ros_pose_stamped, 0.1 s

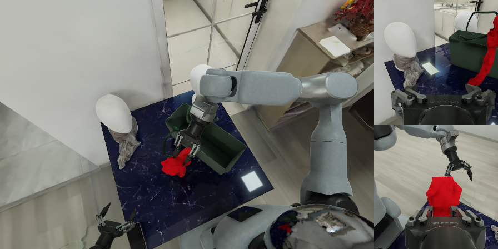R 317 112 457, -36 61 -70, 85 53 2, 35. L 304 369 277, 71 -50 -51, -57 -82 0, 102. Camera 136 164 1109, 42 -19 -89, -42 -91 0
right_pose: {position: {x: 0.3175, y: 0.1125, z: 0.4575}, orientation: {x: -0.446, y: -0.808, z: -0.195, w: 0.333}}
right_gripper: {position: 0.0351}
left_pose: {position: {x: 0.3043, y: 0.3692, z: 0.2766}, orientation: {x: 0.827, y: -0.261, z: 0.474, w: 0.150}}
left_gripper: {position: 0.1018}

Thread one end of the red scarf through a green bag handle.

right_pose: {position: {x: 0.3280, y: 0.1041, z: 0.4891}, orientation: {x: -0.472, y: -0.782, z: -0.220, w: 0.342}}
right_gripper: {position: 0.0000}
left_pose: {position: {x: 0.3113, y: 0.3701, z: 0.2905}, orientation: {x: 0.822, y: -0.272, z: 0.476, w: 0.155}}
